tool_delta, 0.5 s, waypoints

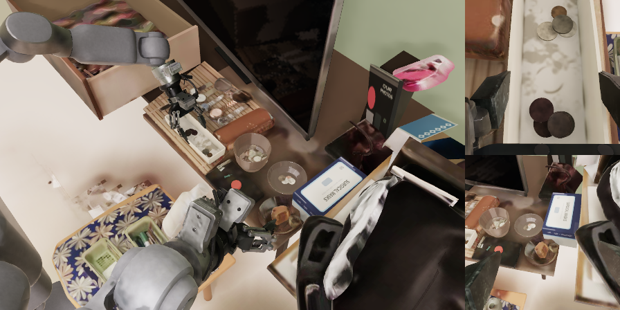R 38 662 375, 45 58 68, 84 -1 -54, 88. L -114 1001 833, 41 77 -49, -76 -1 -65, 69. Camera 1037, 0 80 60, 100 0 0

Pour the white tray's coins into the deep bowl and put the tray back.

L545499449500473501482
